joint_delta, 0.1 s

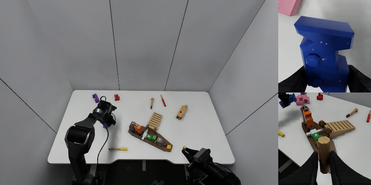R joints 31 13 -16 12 35 -14, 133 -198 217, 71 55 -44, 61 -79 -1, 13. L joints -9 108 -73 10 59 8, 356 265 77, 2 13 -99, -41 -90 -12, 50. Camera -101 59 970, 63 -2 -77, 0 -100 2

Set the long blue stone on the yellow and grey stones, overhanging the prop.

R500500500500500500487 L524491514541418473457
